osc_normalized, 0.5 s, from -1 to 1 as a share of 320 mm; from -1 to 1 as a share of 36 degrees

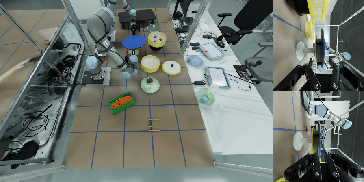R 398 -135 164, -1 100 0, 0 0 100, 20. L 396 178 146, 1 -100 0, 0 0 100, 67. Camera 424 -1125 998, 0 49 -87, 100 -1 -1

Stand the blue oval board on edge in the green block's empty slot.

[-0.009, -0.002, 0.009, 0.001, 0.002, -0.009, 0.54, 0.000, -0.001, 0.000, 0.000, 0.000, 0.000, -0.53]
